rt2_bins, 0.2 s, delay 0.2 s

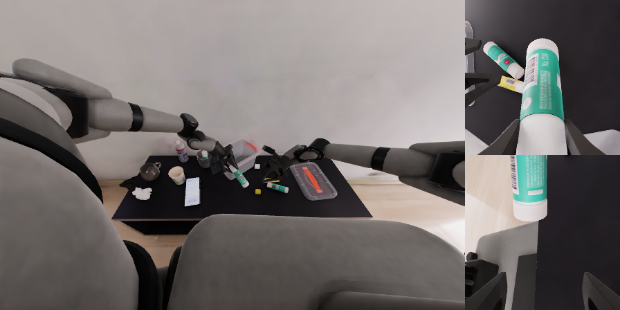R 392 -60 145, -40 79 -47, 82 7 -57, 48. L 397 65 194, -16 -61 -78, -17 79 -58, 27. Base. Camera 61 60 623, 70 2 -72, 4 -100 0

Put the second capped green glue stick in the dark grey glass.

0 131 110 122 118 112 120 117 140 138 143 141 127 144 255 128 128 128
